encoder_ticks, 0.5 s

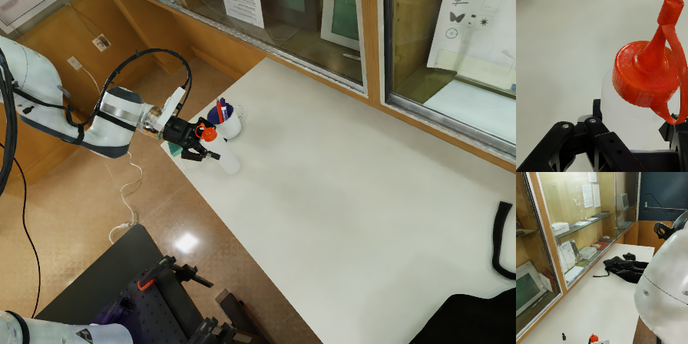R joints 46 46 -2 -106 -59 115 -34, 516 245 107, 41 -71 -57, -86 -51 2, 53. Camera 388 -391 714, 18 61 -78, 70 -63 -33
2568,2568,2025,846,1381,3353,1658,53

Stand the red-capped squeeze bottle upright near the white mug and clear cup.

2565,2570,2026,849,1378,3358,1670,88
